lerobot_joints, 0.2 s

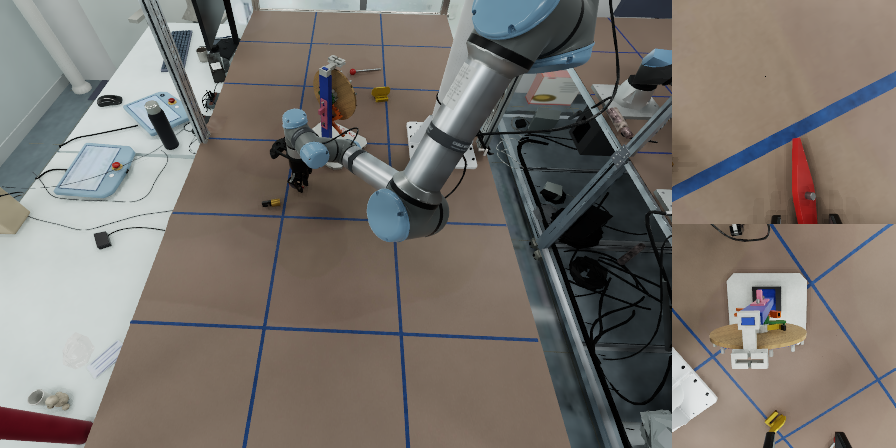R joints 54 -1 88 -160 121 -15, 486 -49 559, -12 -18 -98, 80 -60 1, 45. L joints -43 -122 -81 -105 -119 -30, 540 265 23, -1 -1 -100, -46 -89 1, 35. Camera 383 1114 1006, 2 -57 -82, -100 -4 0
{"right_j1.pos": 53.9, "right_j2.pos": -1.3, "right_j3.pos": 87.5, "right_j4.pos": -160.1, "right_j5.pos": 121.2, "right_j6.pos": -14.9, "right_grip.pos": 51, "left_j1.pos": -42.9, "left_j2.pos": -122.2, "left_j3.pos": -81.2, "left_j4.pos": -104.7, "left_j5.pos": -118.7, "left_j6.pos": -30.4, "left_grip.pos": 40}

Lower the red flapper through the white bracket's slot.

{"right_j1.pos": 53.9, "right_j2.pos": -1.3, "right_j3.pos": 87.5, "right_j4.pos": -160.1, "right_j5.pos": 121.2, "right_j6.pos": -14.9, "right_grip.pos": 51, "left_j1.pos": -42.5, "left_j2.pos": -122.2, "left_j3.pos": -80.7, "left_j4.pos": -105.3, "left_j5.pos": -118.5, "left_j6.pos": -31.1, "left_grip.pos": 0}
